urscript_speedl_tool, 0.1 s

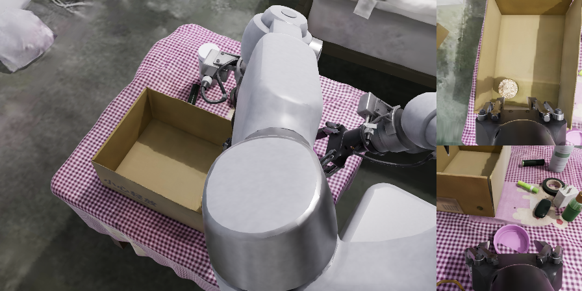R 183 854 481, -62 77 19, 30 1 96, 86. L 18 740 393, -21 97 -12, 33 19 93, 43. Camera 869, 0 86 51, 100 0 0

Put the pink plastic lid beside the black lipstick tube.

speedl(in_tool([-0.001, -0.008, -0.003, 0.00, 0.00, 0.00]), a=5) # right
rq_move(1) # right
speedl(in_tool([0.007, -0.016, 0.010, 0.00, 0.00, 0.00]), a=5) # left
rq_move(130) # left
